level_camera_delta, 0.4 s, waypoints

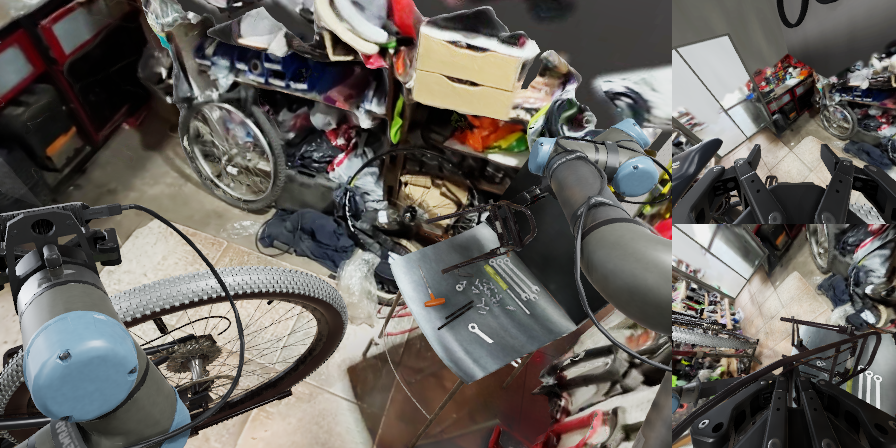R 419 853 670, -66 75 -6, 60 57 56, 10. L -379 467 327, -58 38 72, 81 31 49, 87. Camera 1184, 0 80 60, 100 0 0

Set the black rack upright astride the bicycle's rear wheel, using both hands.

R500500500500500500490 L571432541554506509500
